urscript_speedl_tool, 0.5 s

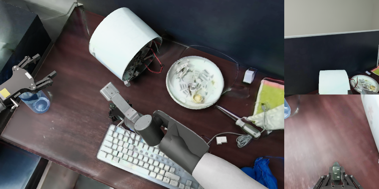R -99 1058 347, -46 73 50, 74 0 68, 16. L -266 763 364, 71 12 70, 70 1 -71, 65. Camera 1089, 0 94 35, 100 0 0

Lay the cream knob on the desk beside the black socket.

speedl(in_tool([-0.002, 0.002, 0.002, -0.01, 0.00, 0.00]), a=5) # right
rq_move(110) # right
speedl(in_tool([0.000, 0.000, 0.000, 0.00, 0.00, 0.00]), a=5) # left
rq_move(17) # left
